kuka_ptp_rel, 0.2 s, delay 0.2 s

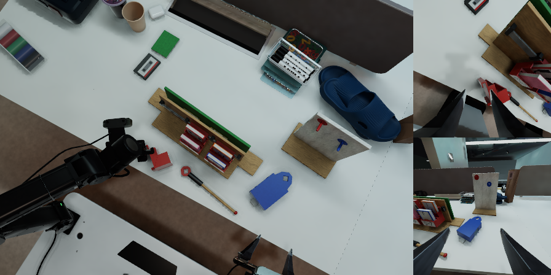R joints 5 0 1 0 -1 1, 248 -280 163, 100 9 -3, 9 -100 -2, 88. L joints -29 77 61 -49 -18 -57, 299 200 129, 47 7 -88, 50 -84 20, 43. Camera 248 -73 1126, 17 10 -98, 48 -87 0

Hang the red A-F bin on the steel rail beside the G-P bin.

L: PTP_REL {A1 1.83, A2 6.58, A3 7.33, A4 -6.04, A5 5.36, A6 -2.76}
L: GRIP(42.9)
